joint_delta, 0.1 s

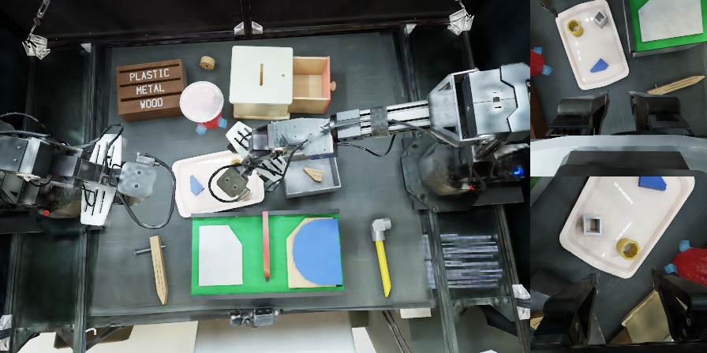R joints -4 17 6 -5 49 -46, 40 15 85, 8 29 -95, 68 68 26, 64. L joints -11 -31 32 1 71 -2, -42 221 215, -5 -30 -95, -99 17 0, 22. Camera -168 -18 852, 21 -1 -98, -6 -100 -1

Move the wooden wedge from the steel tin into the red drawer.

R496376577523588316503
